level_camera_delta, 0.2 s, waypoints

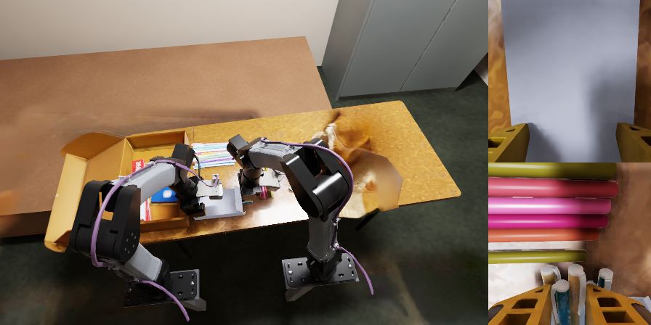R -6 831 400, -10 99 -4, 16 -2 -99, 19. L -155 813 360, 31 95 2, 9 -1 -100, 60. Camera 854, -2 85 53, 100 2 0

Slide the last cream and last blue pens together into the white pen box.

R489496506501500505508 L498503497500500501501
